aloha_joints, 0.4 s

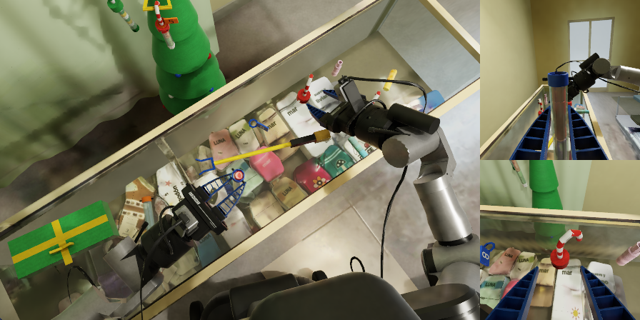R joints -11 -40 -4 -102 -59 52 -113, 508 -273 61, 74 37 -57, 44 -90 -1, 57. L joints -15 63 -48 -125 -149 22 -101, 318 2 217, 41 -90 17, -91 -42 0, 22. Camera 186 31 910, 25 -6 -97, -25 -97 0
[-0.267, 1.107, -0.834, -2.183, -2.604, 0.382, -1.760, 0.21, -0.199, -0.693, -0.066, -1.787, -1.026, 0.911, -1.964, 0.56]

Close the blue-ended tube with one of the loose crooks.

[-0.267, 1.107, -0.834, -2.183, -2.604, 0.382, -1.760, 0.00, -0.217, -0.683, -0.049, -1.745, -1.019, 0.894, -1.986, 0.57]
